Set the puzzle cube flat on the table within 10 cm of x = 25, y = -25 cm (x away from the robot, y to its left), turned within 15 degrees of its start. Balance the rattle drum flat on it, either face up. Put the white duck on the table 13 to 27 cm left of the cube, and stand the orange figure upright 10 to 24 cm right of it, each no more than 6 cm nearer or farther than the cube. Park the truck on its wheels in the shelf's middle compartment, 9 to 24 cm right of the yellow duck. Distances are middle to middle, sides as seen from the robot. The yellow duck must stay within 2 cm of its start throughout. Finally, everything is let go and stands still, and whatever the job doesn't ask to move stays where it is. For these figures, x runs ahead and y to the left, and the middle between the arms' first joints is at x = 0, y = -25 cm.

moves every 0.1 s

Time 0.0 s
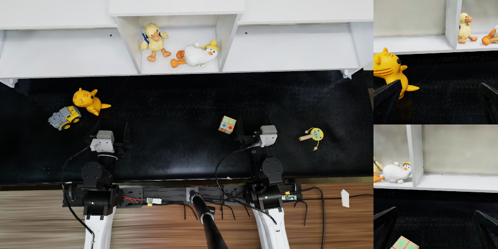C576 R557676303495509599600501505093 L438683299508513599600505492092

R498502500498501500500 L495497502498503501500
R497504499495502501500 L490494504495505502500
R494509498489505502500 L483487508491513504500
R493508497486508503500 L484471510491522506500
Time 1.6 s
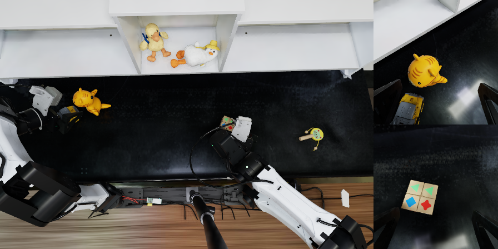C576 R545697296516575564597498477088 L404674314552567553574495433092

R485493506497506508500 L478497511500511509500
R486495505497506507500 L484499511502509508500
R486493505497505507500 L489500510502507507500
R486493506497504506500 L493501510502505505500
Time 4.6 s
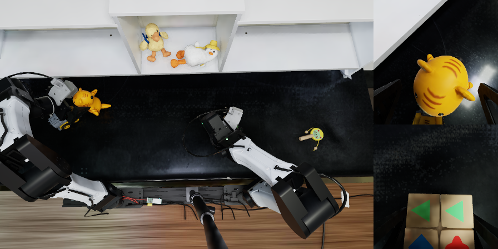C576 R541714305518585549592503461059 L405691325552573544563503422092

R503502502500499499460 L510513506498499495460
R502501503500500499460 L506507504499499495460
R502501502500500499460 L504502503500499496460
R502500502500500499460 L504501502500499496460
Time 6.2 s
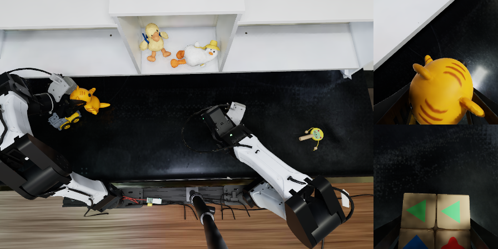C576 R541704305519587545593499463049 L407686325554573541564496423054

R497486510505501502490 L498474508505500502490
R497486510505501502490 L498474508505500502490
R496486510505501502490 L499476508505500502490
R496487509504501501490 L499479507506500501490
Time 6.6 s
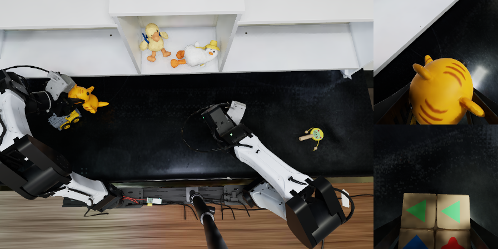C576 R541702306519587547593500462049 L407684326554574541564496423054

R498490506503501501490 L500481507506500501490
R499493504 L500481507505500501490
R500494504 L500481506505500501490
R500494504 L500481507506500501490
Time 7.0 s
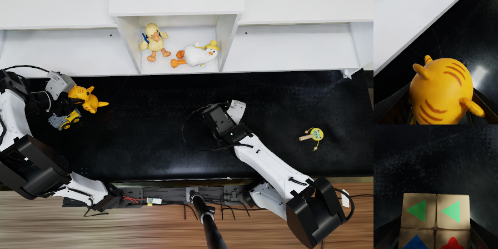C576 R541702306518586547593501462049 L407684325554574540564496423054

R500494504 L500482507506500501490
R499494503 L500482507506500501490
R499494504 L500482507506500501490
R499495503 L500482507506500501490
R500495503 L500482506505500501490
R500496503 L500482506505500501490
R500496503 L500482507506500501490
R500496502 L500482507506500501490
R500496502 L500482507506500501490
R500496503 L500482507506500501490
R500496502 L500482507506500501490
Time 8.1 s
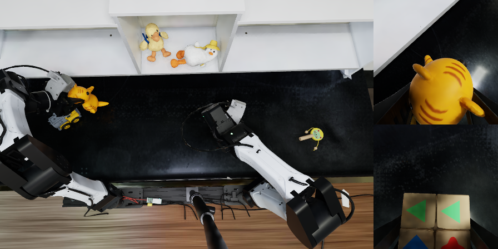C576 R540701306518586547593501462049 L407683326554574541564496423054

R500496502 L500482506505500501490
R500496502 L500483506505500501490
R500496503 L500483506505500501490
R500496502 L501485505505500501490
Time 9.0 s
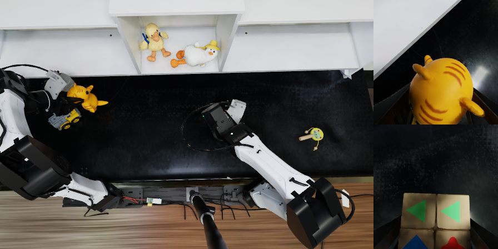C576 R540701307518586548593502462049 L406683326553574541564497423054

R500498502 L501486505504500500490
R500498502 L501486504504500500490
R500498502 L501486505505500500490
R500498502 L501486505505500500490
R500498502 L501486505505500500490
R500498501 L501486505504500500490
L501486504504500500490
L501486505505500500490
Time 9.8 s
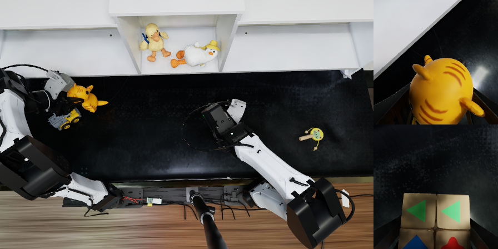C576 R540700307518586548592502462049 L406683326553574541564496423054

L501486505505500500490
L501486505505500500490
R489501501 L501486505504500500490
R478502502500499500490 L501486504504500500490
R466505503 L501486505505500500490
R461508501499499499490 L501486505505500501490
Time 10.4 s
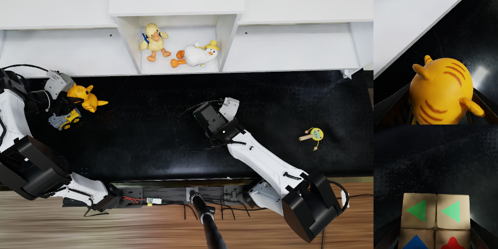C576 R533700308517585549593502464049 L406683326553574541564496423054

R459508502500499500490 L501486505505500500490
R459508502 L502486504504501500490
R460508502500501500490 L501486504504501500490
R460509501499501499490 L501486505505501501490
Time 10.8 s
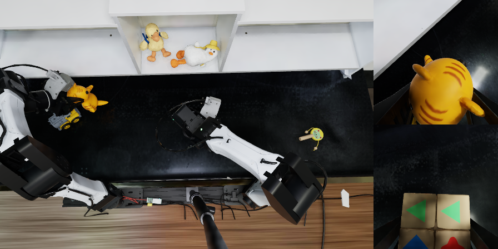C576 R519701310516585550594502466049 L406682326553574541564496423054

R461512501500500499490 L501486505505500501490
R461515501 L501487505505500500490
R468526499500500498490 L501487504504501500490
R474535499500501497490 L501487504504501500490
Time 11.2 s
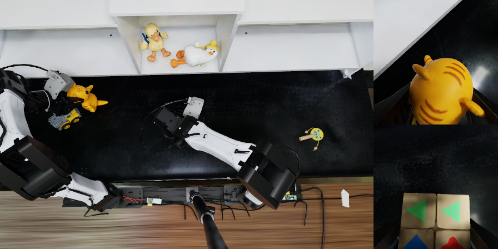C576 R506705311516585550595501468049 L406682326553574541564497423054

R487539497500501497490 L501487505505501500490
R494537497501501497490 L500487505505500500490
R500525496501501497537 L501487505505500500490
R506520493499500496537 L501487505505500500490
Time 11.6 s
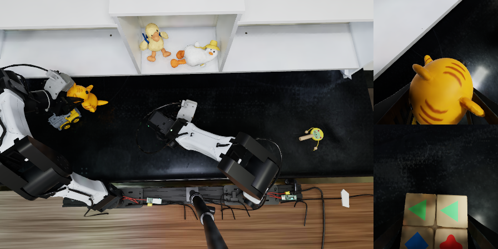C576 R501712312516584552594503467069 L406682326553574541564497423054

R508516492498500496529 L501487504504501500490
R508516491497499496500 L501487504504501500490
R505504485497499496500 L501487505505501501490
R502492478496499497500 L501487505505500500490
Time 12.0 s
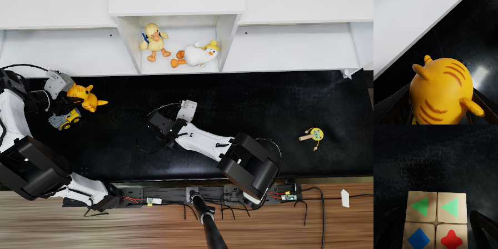C576 R502712311518584551594500467084 L406682326553574541564497423054

R498473472497500499500 L501487505505500500490
R490454473499501504500 L501487504504501500490
R499455481501505509500 L501487504504501500490
R514467487500508509500 L501487505505501500490
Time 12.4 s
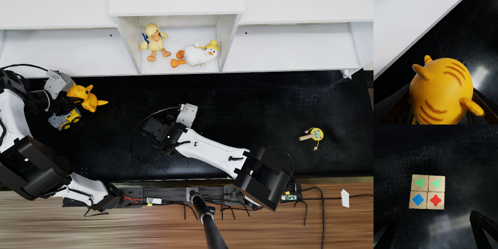C576 R502699303518585550594501466084 L406682326553574541564497423054

R532485489497510507496 L501487505505500500490
R539496490494511505500 L501487505505500500490
R548505489492511503494 L501488505504500500490
R548510487492511503500 L501488504504501500490
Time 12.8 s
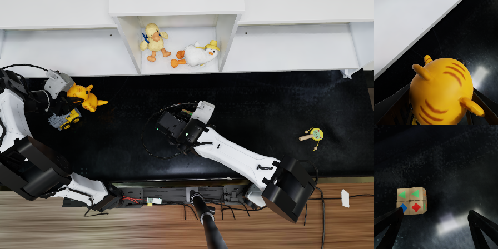C576 R513693303517586548589507455079 L406682326553574541564497423054

R548512486491510503500 L501488504504501500490
R547513485491509503500 L501487505505501500490
R547515485491509502495 L501487505505500500490
R546516484490508502495 L501487505505500500490
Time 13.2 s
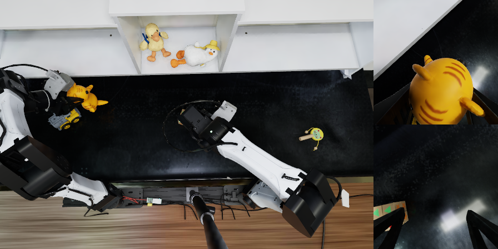C576 R529692302518588543581511443075 L406682326553574541564497423054

R545516484490507502495 L501488505504501500490
R544516484490506503500 L501488504504501500490
R543516484490506503495 L501487505505501500490
R542517484489505503500 L501487505505500500490
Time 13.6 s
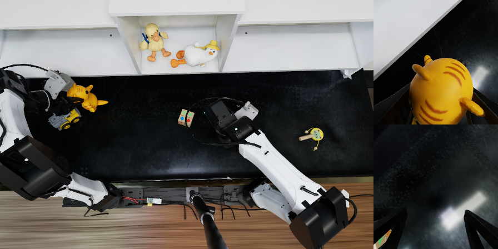C576 R544692300519591537572512432069 L406682326553574541564497423054

R541518483489505503500 L501487505505500500490
R540519483489504503500 L501488505504500500490
R539519483489504504495 L501488504504501500490
R538519483489504505495 L501487504504501500490
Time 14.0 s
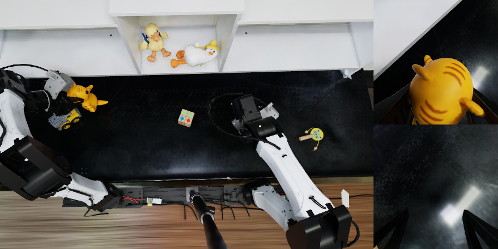C576 R559693299521593530563511423065 L406682326553574541564497423054

R537519483489503505495 L501487505505501500490
R535519484490503506500 L501487505505500500490
R533519485490502507500 L501487505505500500490
R532519486491502507500 L501488505504500500490
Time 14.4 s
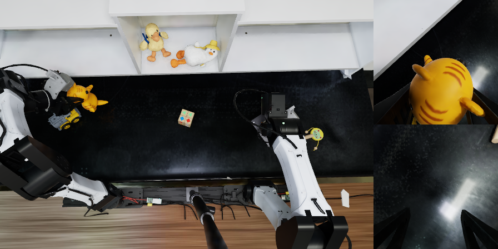C576 R574695296520595523552509415062 L406682326553574541564497423054

R531519488492502508494 L501488504504501500490
R531519490492502508494 L501488504504501500490
R531517492492502508495 L501487505505501500490
R531513496494502508500 L501487505505500500490
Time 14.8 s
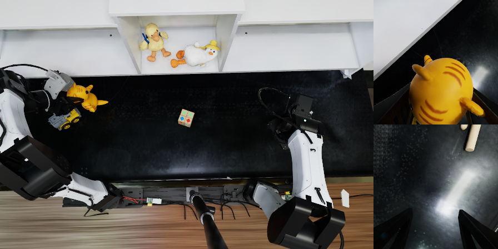C576 R588698291517598513542505410055 L406682326553574541564497423054

R533509500496503508500 L501488505505500500490
R534508500497504508500 L501488505504500500490
R534509500498504508494 L502488504504501500490
R532510500498504508494 L501487504504501500490
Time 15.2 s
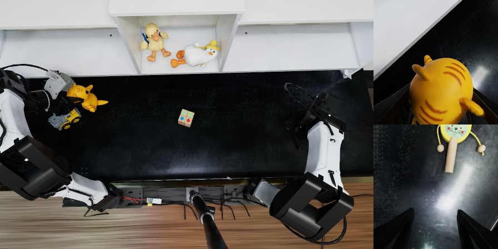C576 R602699290514599508532503405051 L406682326553574541564496423054

R519509502499501507500 L501488505505501500490
R515510503499500506500 L501487505505500500490
R514511502499500506500 L501488505505500500490
R516513501499502506500 L501488504504500500490
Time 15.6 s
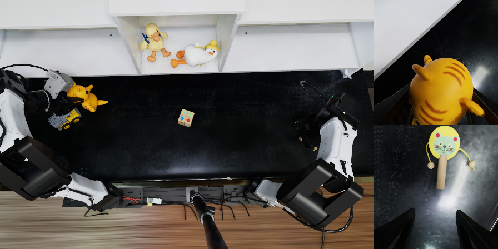C576 R609701289512599505528501404050 L406682326553574541564497423054

R512513501499501506500 L501488504504501500490
R508513503500500505500 L501488504504501500490
R505513504501499505500 L501487505505501500490
R503514503501499505500 L501488505505500500490
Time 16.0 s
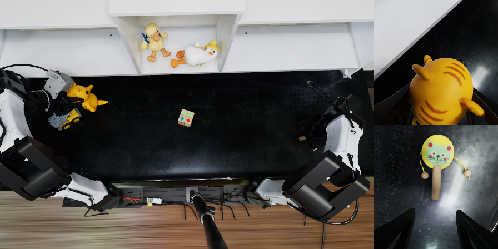C576 R613703289510599503525501403050 L406682326553574541564497423054

R502515503501499505500 L501487505505500500490
R501514503501499504500 L501488504504500500490
R501514503501499504500 L501488504504501500490
R499513502501499504500 L501488504504501500490
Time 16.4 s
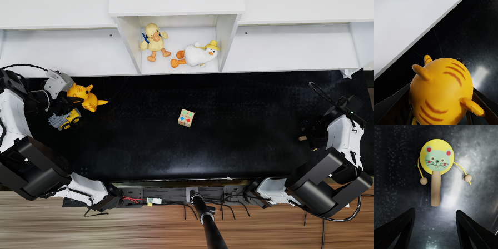C576 R615705289510599503525501403050 L406682326553574541564497423054

R498512501500499505500 L501487505505501500490
R496511501500499505500 L501488505505500500490
R496510502500499505500 L501488505505500500490
R496508502501499504500 L501488504504500500490
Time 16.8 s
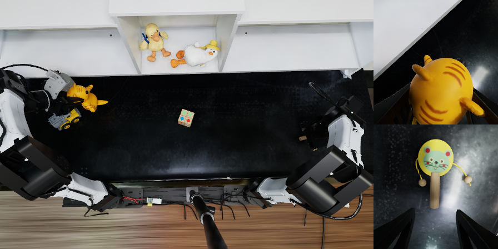C576 R616706289510599503524500403050 L406682326553574541564497423054

R496508502501499504500 L501488504504501500490
R495508502501499504500 L501488504504501500490
R495508502501499504500 L501488505505501500490
R495508502501499504500 L501488505505500500490
R495508502501499504500 L501487505505500500490
R495508502501499504500 L501488504504501500490
R496508501501499504500 L501488504504501500490
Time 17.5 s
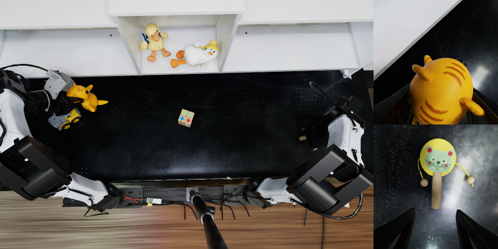C576 R615706290508600504525502403050 L406682326553574541564497423054

R496506499500499503500 L501488505505501500490
R497505498 L501488505505500500490
R497504498 L501488505505500500490
R498504498 L501488504504500500490
R498504498 L501488504504501500490
R498504498 L501488504504501500490
R498504498 L501488505505501500490
R498504498 L501487505505500500490
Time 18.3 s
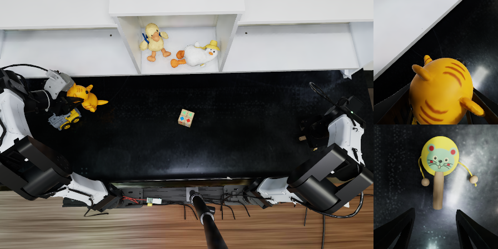C576 R615707290507600504525502403050 L406682326553574541564497423054

R498503498 L501488505505500500490
R498503498 L501488504504500500490
R498502498 L501488504504501500490
R498502498 L501488504504501500490
R498502497 L501488505505501500490
R498502497 L512486504505503500490
R498502497 L523485502505505500490
R498502498 L536484500504507500490
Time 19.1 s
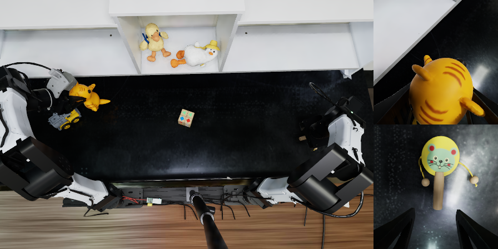C576 R615707290507600504525503403050 L410680326554574540561498421054

R498502498 L544486496503508499490
R498502498 L545490495502507498490
R498502498 L545492494501507498490
R498502498 L544492494500507497490
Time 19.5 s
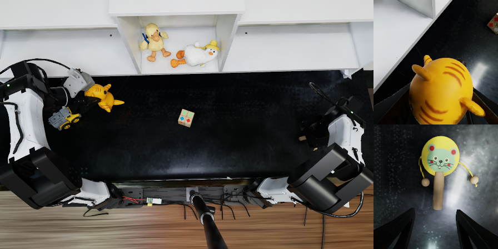C576 R615707290507600504525503403050 L425678325558574535553500415054

R498502498 L544492494500507498490
R498502498 L544493495501506498490
R498502498 L544493494500506498490
R498502498 L543493493499506498490
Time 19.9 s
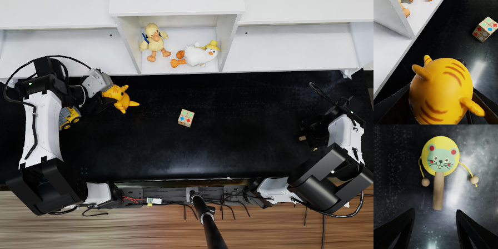C576 R615707290507600504525503403050 L440676324561573530544500410054

R498502498 L542494493499506498490
R498502498 L542494493499506498490
L542494492499506498490
L542494492499506498490
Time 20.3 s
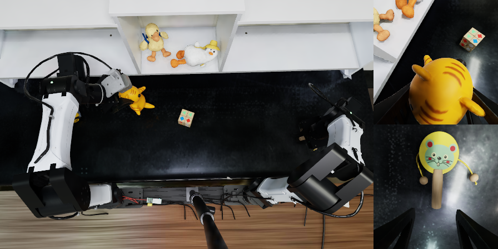C576 R614708290506600504525502403050 L455674322564573524535500406054

L542495492499506499490
L542496492498506499490
L541496493498506499490
L541496493498505499490
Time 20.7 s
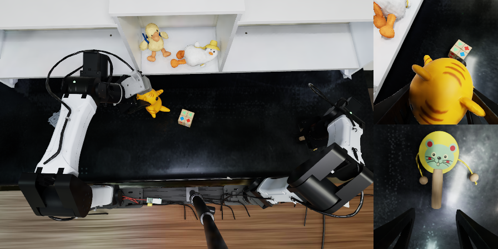C576 R614708290506600504525502403050 L469673320566573517525500403054

L541495495499505499490
L541494496499506499490
L541494497499506499490
L542494501500506499490
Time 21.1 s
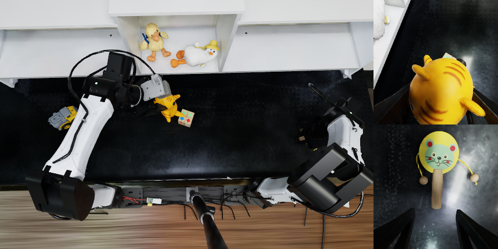C576 R614708290506600504525502403050 L484673317568573510516498401054

L542494503501506499490
L543494503500506499490
L543494503500506499490
L544495504501506498490
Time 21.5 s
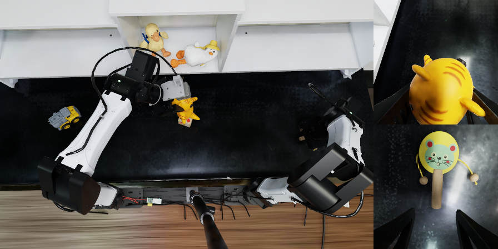C576 R614708290506600504525502403050 L498673315568573503507498400054

L544496503501506498490
L544498502500507499490
L544499502500507499490
L544503503501507499490
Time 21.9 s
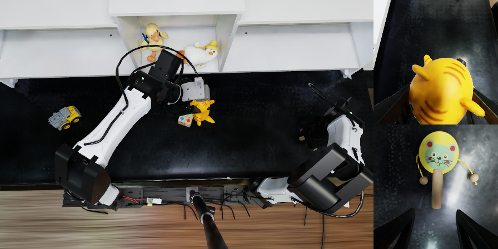C576 R614708290506600504525502403050 L512674314569573496497498400054

L543506502501507499490
L541512502501507499490
L537515503501507498490
L526511504501505499490
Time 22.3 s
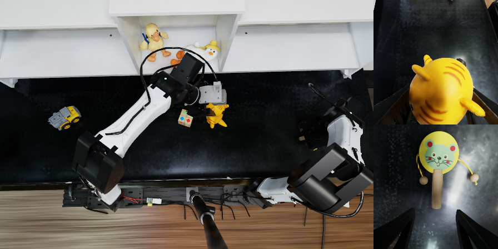C576 R614708290506600504525502403050 L524679312568573490489497401054

L520512504500503499490
L517510505502503498490
L516511504501503498490
L513512503
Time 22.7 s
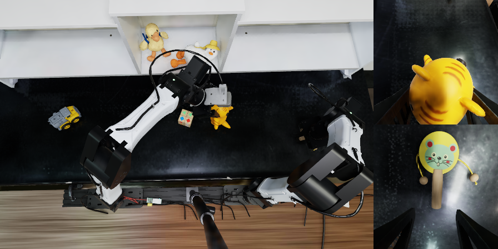C576 R614708290506600504525502403050 L528683313568573489486498401054

L510509503
L508508503
L506509502
L505512501
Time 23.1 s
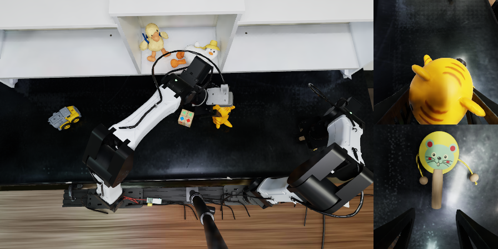C576 R614708290506600504525502403050 L530684314569572490485500401054

L503516499
L502519498
L501520497497501501490
L501518497
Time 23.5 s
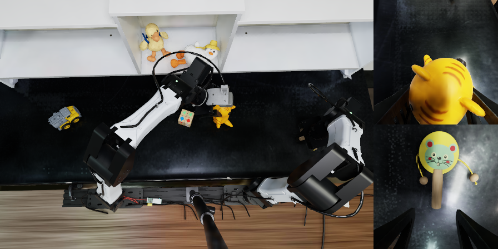C576 R614708290506600504525502403050 L530686314569572490485501401054

L501514497
L501512497
L501511497
L501511497
L501511497
L501511497
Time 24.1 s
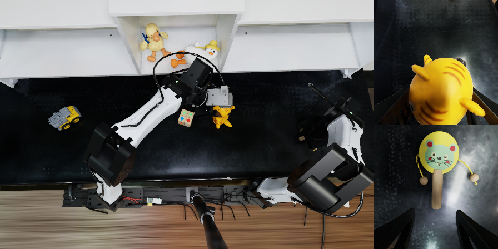C576 R614708290506600504525502403050 L530687314569572490485500401054

L501510497
L502506498
L502501498
L502499499
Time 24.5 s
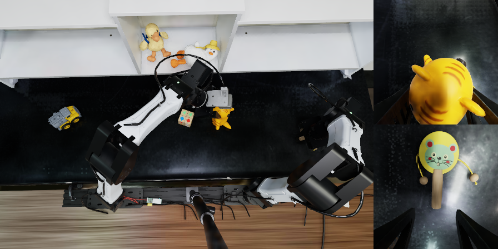C576 R614708290506600504525502403050 L530689314568572489485498401054

L501499499
L501499499
L501499499
L501499499
L501499499
L501499499
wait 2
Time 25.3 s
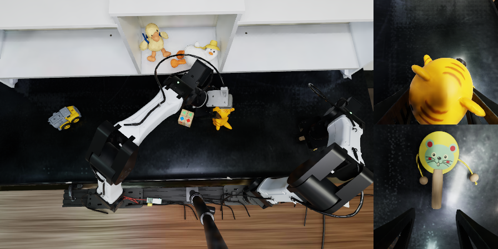C576 R614708290506600504525502403050 L531689313569572488485498401054

hold
hold
L500503500
L500506500
L500510499
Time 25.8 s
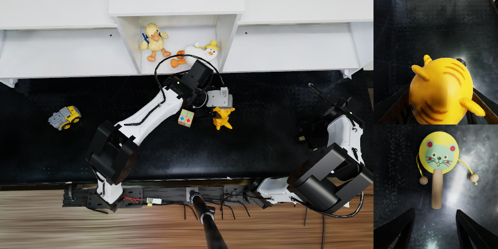C576 R614708290506600504525502403050 L531690314569571488485499401054

L500512499
L500510499
L499508499
L499504499
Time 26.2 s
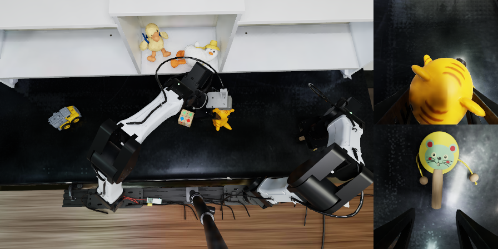C576 R614708290506600504525502403050 L531693313569571488485499401054

L499503499
L500502499500500500539
L499503499500500501539
L499502499500500501529
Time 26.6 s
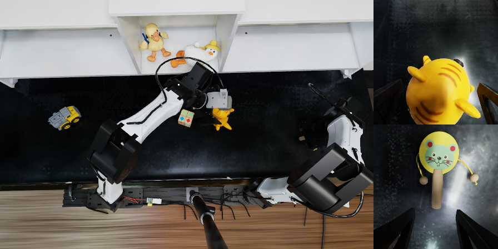C576 R614708290506600504525502403050 L531693313569571488484499401090

L499502499
L499502499
L499502499
L492493501
L486484502
L478469505
